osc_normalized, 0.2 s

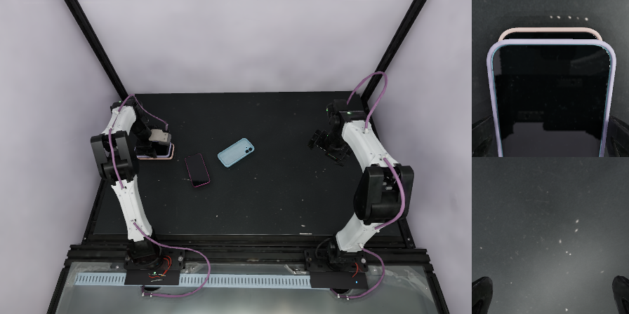R 346 -296 125, 16 1 -99, -57 -81 -10, 93. L 436 371 38, 0 -18 -98, -100 1 0, 75. Camera -156 -1 940, 52 3 -86, 1 -100 -3

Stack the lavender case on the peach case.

[0.000, 0.000, 0.000, 0.000, 0.000, 0.000, -0.99, 0.000, 0.000, 0.000, 0.000, 0.000, 0.000, 0.27]
